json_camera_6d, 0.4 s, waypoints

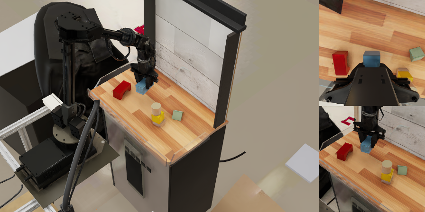R -47 -74 1298, 1 68 73, 83 40 -38, 29. Camera 980, 0 -68 -73
{"arm": {"position": [-0.047, -0.074, 1.298], "rotation": [0.554, -0.614, 0.561, 0.832, 0.400, -0.384], "gripper": 0.029}}

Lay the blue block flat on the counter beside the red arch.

{"arm": {"position": [-0.051, -0.051, 1.336], "rotation": [0.558, -0.603, 0.570, 0.830, 0.412, -0.377], "gripper": 0.018}}
